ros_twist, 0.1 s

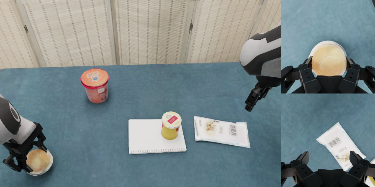R 435 -362 173, 0 0 -100, -69 72 -1, 85. L 259 370 59, -7 -20 -98, -94 34 0, 64. Camera -88 13 767, 68 2 -73, 3 -100 0

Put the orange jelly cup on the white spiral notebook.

right_twist: {linear: {x: 0.000, y: 0.000, z: 0.000}, angular: {x: 0.00, y: 0.00, z: 0.00}}
right_gripper: {position: 0.085}
left_twist: {linear: {x: 0.057, y: -0.136, z: -0.003}, angular: {x: 0.00, y: 0.00, z: 0.00}}
left_gripper: {position: 0.024}
